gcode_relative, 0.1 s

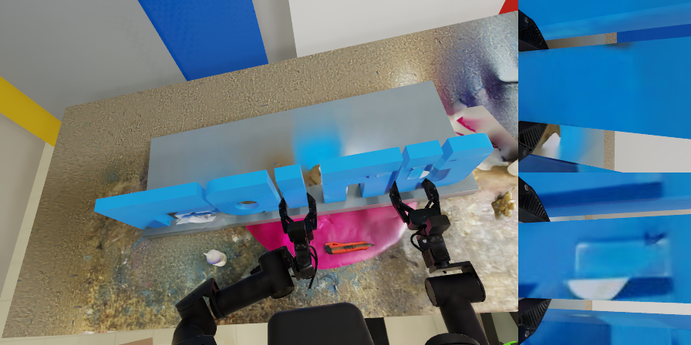R 495 -328 128, 100 4 -7, 4 -100 0, 82. L 487 39 122, 97 3 -25, 3 -100 0, 75. Camera 146 -40 1091, 42 19 -89, -5 -97 -23

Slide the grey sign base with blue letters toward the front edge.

T1 G91 G1 X-5.9 Y1.1 Z0.0 A0.0 B0.0 C-0.1 S40.8
T2 G91 G1 X-4.8 Y1.5 Z0.1 A-0.1 B0.1 C-0.2 S33.3
